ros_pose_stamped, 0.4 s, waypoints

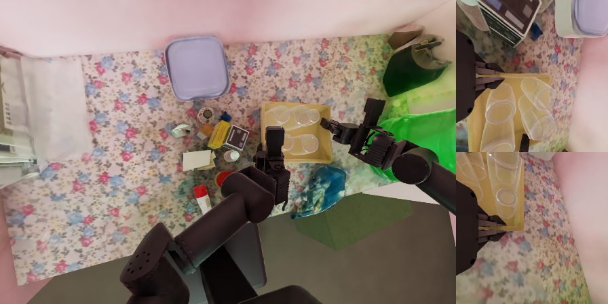R 376 -407 44, 52 10 -85, -12 -98 -18, 6. L 329 -167 33, 46 -27 -85, -16 -96 22, 6. Camera 327 145 782, 1 -24 -97, -18 -96 24
right_pose: {position: {x: 0.3764, y: -0.4071, z: 0.0437}, orientation: {x: -0.958, y: 0.083, z: -0.264, w: 0.073}}
right_gripper: {position: 0.0059}
left_pose: {position: {x: 0.3287, y: -0.1667, z: 0.0326}, orientation: {x: 0.959, y: -0.048, z: 0.246, w: 0.129}}
left_gripper: {position: 0.0056}

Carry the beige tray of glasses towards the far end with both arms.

right_pose: {position: {x: 0.3736, y: -0.4101, z: 0.0394}, orientation: {x: -0.959, y: 0.083, z: -0.261, w: 0.071}}
right_gripper: {position: 0.0000}
left_pose: {position: {x: 0.3267, y: -0.1688, z: 0.0300}, orientation: {x: 0.959, y: -0.052, z: 0.244, w: 0.131}}
left_gripper: {position: 0.0000}
